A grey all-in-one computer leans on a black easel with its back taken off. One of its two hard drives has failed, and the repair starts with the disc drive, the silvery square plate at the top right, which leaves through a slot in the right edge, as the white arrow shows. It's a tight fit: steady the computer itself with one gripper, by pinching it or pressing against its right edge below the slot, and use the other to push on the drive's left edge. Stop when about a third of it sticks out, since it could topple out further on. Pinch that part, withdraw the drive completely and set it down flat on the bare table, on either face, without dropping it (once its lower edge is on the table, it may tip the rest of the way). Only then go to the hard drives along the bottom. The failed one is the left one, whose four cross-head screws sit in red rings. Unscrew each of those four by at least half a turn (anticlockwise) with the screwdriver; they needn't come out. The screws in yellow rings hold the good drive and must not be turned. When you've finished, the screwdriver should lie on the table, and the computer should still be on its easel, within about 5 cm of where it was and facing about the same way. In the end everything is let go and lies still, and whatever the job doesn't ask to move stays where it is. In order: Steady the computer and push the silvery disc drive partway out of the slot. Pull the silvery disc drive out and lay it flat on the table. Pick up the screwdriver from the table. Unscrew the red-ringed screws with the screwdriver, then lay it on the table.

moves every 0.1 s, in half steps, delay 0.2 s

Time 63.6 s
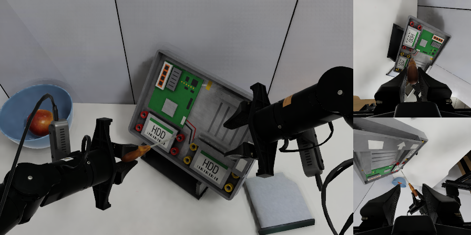C553 R525629335443579522493521403052 L476639334550560562512424564024

L436494536530534528490
L438494543529534526490
L442494543527532525490
L450494537525528521490
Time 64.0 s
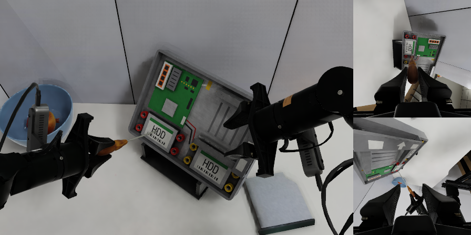C553 R525629335443579522493521403052 L464640339550561562532421552024

L459492528521524517490
L469492522521524517490
L477492517521524517490
L483492513519522515490
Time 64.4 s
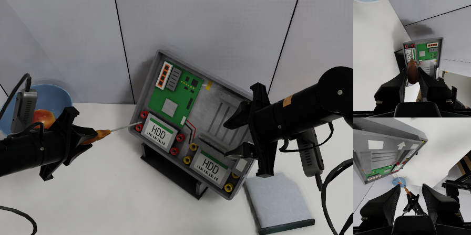C553 R525629335443579522493521403052 L454641345551560562548421537024

L492492506530534532490
L498490502543548550490
L502490500554560563490
L502492498558566571490
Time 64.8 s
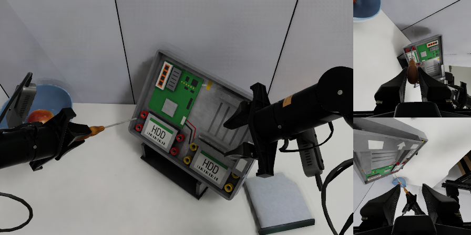C553 R525629335443579522493521403052 L450641348551559562566427515024

L504494498558566573490
L504494498558566575490
L506496504541544550490
L506496508524524527490
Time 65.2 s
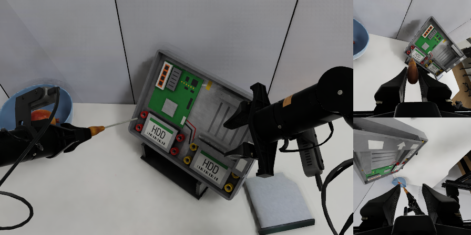C553 R525629335443579522493521403052 L451641348551561561586459468024

L506492508511508509490
L507496510506504504490
L509498512
L509498510
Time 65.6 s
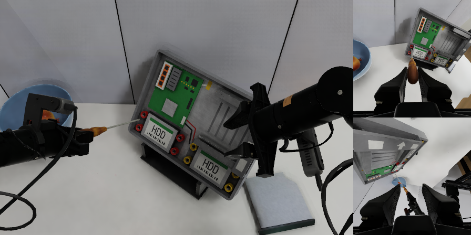C553 R525629335443579522493521403052 L451641349550561561586473456024

L509496510
L509494510
L506492508
L504490506
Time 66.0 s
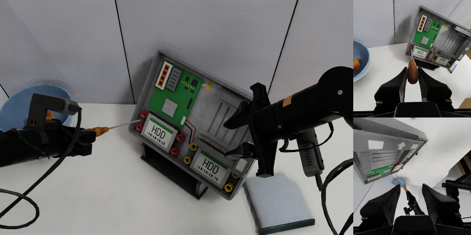C553 R525629335443579522493521403052 L452643351550562561586474456024

L504488504
L504488504
L504488504
L502490502
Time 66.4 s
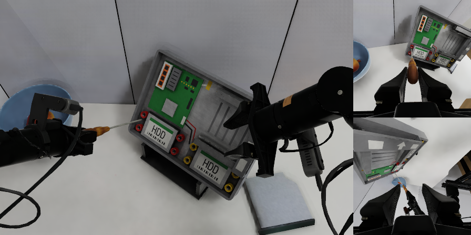C553 R525629335443579522493521403052 L452643351550561561586474456024

L502494500
hold
hold
hold
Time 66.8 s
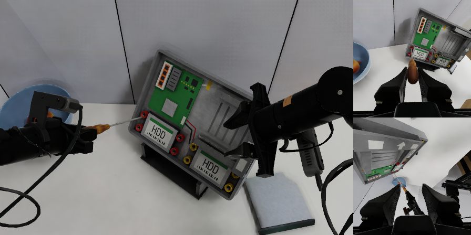C553 R525629335443579522493521403052 L452642352550561562586474455024

L500496502
L502492504
L502494506
L504500504
L504506504
L504508504
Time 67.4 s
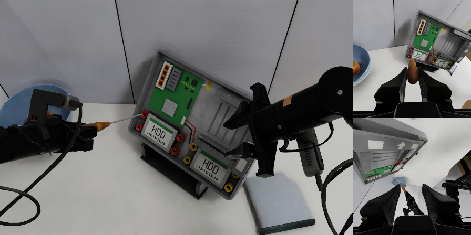C553 R525629335443579522493521403052 L453641352551560562586475455024

L504510504
L502510504
L502512506
L504510506
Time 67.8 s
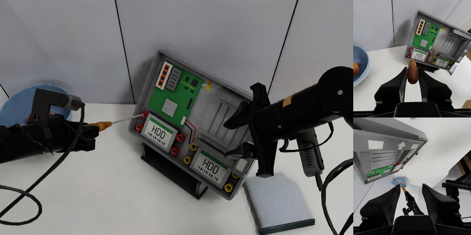C553 R525629335443579522493521403052 L454641353551560562585475454024

L504510508
L506510508
L504508506
L502506504
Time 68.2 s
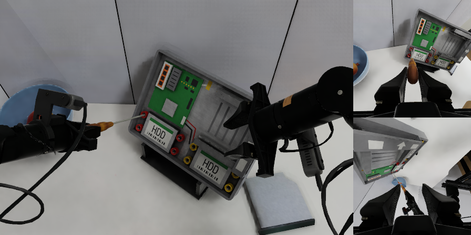C553 R525629335443579522493521403052 L454642353551560562585474455024

L502504502
L502504502
L500504502
L500504502
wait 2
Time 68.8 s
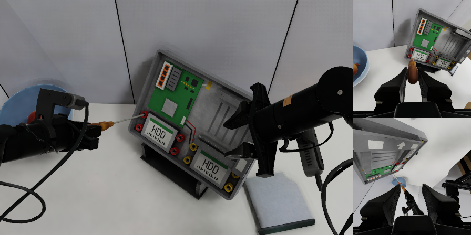C553 R525629335443579522493521403052 L454643354550560562586474455024

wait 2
L500500500476474469490
L502500500453448439490
L502500500433428416490
L502500498427422408490
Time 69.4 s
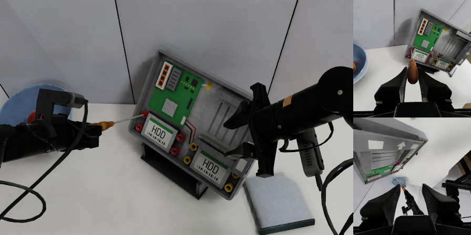C553 R525629335443580522493521403052 L455643354551560562586461467024

L500502498425420404490
L500502498425420404490
L500502498425420404490
L500502498425422404490
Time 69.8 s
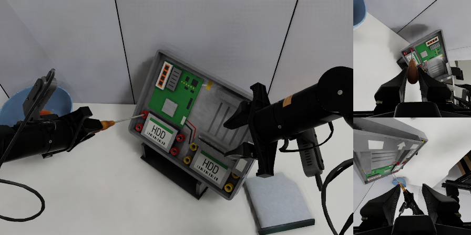C553 R525629335443580522493521403052 L455643353552559562556422527024

L500502498425422404490
L500502498425420404490
L500502498425420404490
L500502498425420404490
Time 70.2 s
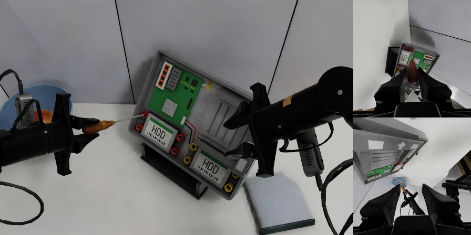C553 R525629335443580522493521403052 L456643353554556563492430570024

L500502498425420406490
L502502498425420406490
L502502498427420406490
L500502496427420406490
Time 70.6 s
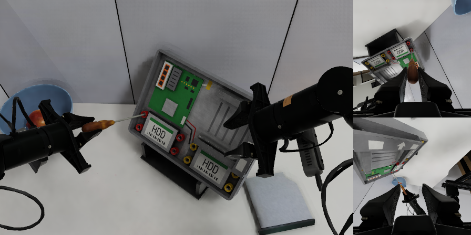C553 R525629335443580522493521403052 L457642353553555564438473574024

L500502496425420406490
L500502496425420406490
L498502496448446437490
L498502496474472467490
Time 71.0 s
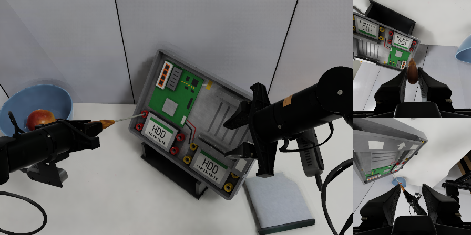C553 R525629335443580522493521403052 L458641354551555566415545528024

L493492490498500500490
L489484483511514519490
L478480469518522527490
L470480458522526533490
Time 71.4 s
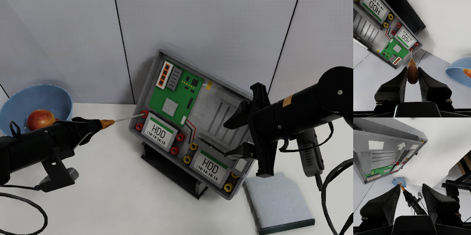C553 R525629335443580522493521403052 L457641354550555567419557514024

L471504454520528531490
L479526455516526527490
L488534465511522521490
L492526472513522521490
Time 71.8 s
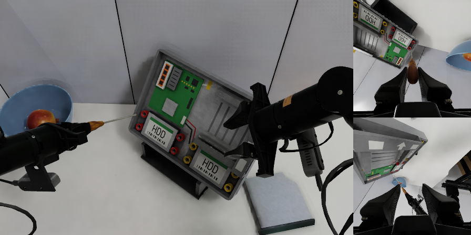C553 R525629335443580522493521403052 L452640349549556567413537532024

L497518478517524523490
L501510482532544542490
L505506486547560561490
L507504488556572573490
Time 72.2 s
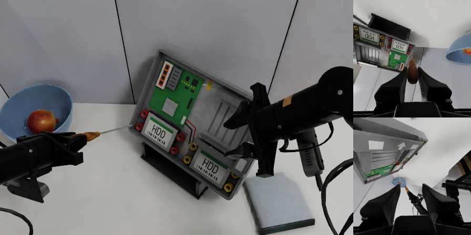C553 R525629335443580522493521403052 L450643347549557566414522545024

L507506490560576579490
L505504490561576581490
L506502492563578583490
L504502492563578583490
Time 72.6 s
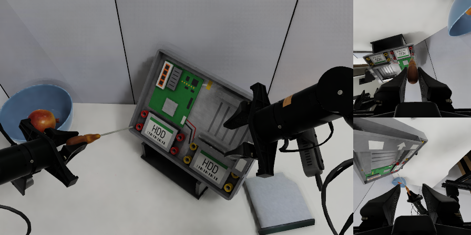C553 R525629335443580522493521403052 L450644345551557564444466575024

L504504492563578583490
L503504490563578583490
L503504490563578583490
L504504492563580583490
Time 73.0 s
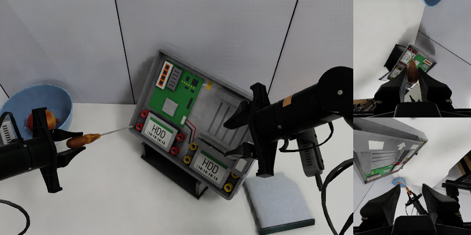C553 R525629335443580522493521403052 L449645345552558563502426568024

L504504492563580583490
L502506492563578583490
L501506490563578583490
L503504490563578585490
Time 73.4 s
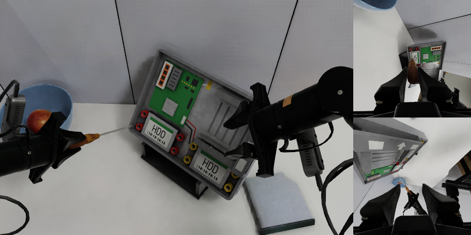C553 R525629335443580522493521403052 L447645346551560562559423526024

L504502492563578585490
L504504498543552558490
L504506504524528533490
L502504504509510512490
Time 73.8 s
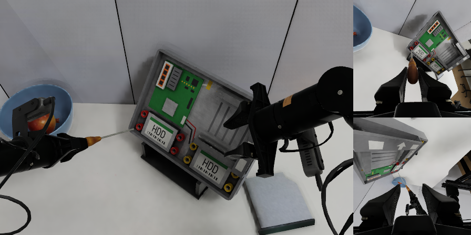C553 R525629335443580522493521403052 L448646346551562560586456474024

L504506506502504504490
L506508508
L506508508
L506506506
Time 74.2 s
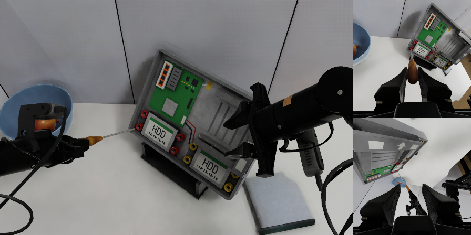C553 R525629335443580522493521403052 L448647347550562560586461469024

L506504506
L504502504
hold
hold
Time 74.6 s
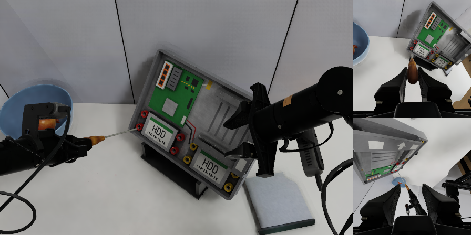C553 R525629335443580522493521403052 L449648348550563560586461469024

hold
L504502504
L506502508
L506504508
L504504506
L504504504
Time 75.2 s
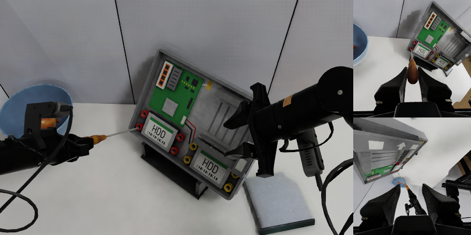C553 R525629335443580522493521403052 L450648349550563560586461468024

L504504504
L504506506
L504506506
L504506506
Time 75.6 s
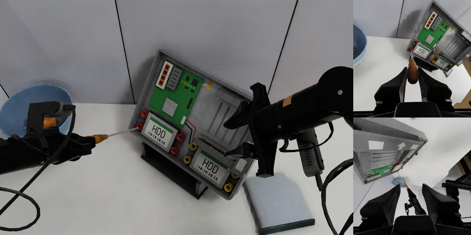C553 R525629335443580522493521403052 L451649350550563560586461469024

L504506506
L504504504
L502502500
hold
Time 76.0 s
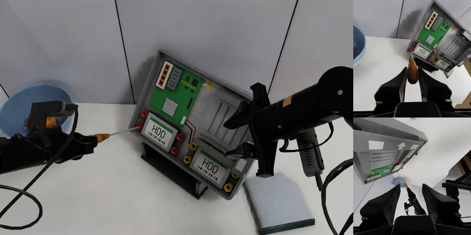C553 R525629335443580522493521403052 L451650351550562560586461469024

hold
L500500500478474473490
L502500500455448444490
L502500500438426421490
L500502500431420412490
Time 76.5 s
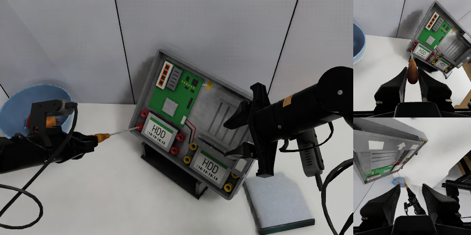C553 R525629335443580522493521403052 L451650351550562560586454476024

L500502498429418410490
L500502498427418408490
L502502498427418408490
L502502498427418408490
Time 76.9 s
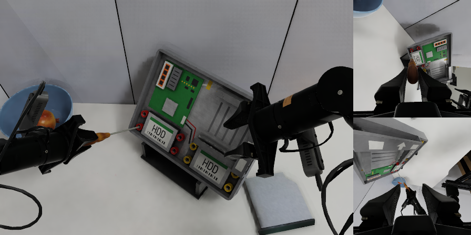C553 R525629335443580522493521403052 L452650350551561561555423532024

L502502498427418408490
L502502498427418408490
L502502498429418408490
L502502496429418410490
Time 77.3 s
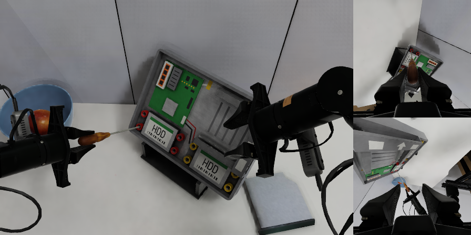C553 R525629335443580522493521403052 L453650350552560561481438576024

L502502496429418410490
L502500496429418410490
L502500496429418410490
L500502498427418410490
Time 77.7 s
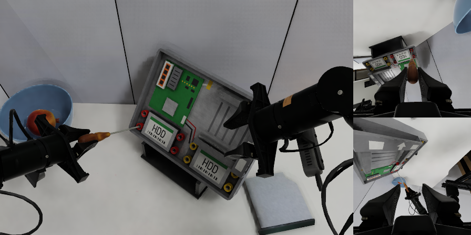C553 R525629335443580522493521403052 L454649350551559563427491568024

L500502498427418410490
L500502496429418410490
L500502496453444441490
L500502496474472469490
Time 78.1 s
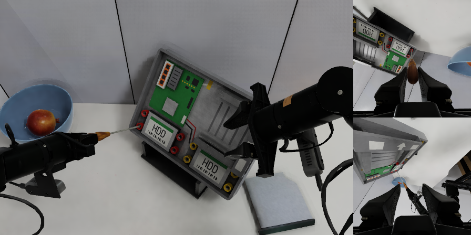C553 R525629335443580522493521403052 L454648351550559564416551519024

L493494486496498498490
L487484477509512514490
L476472465515520521490
L472466455517524525490
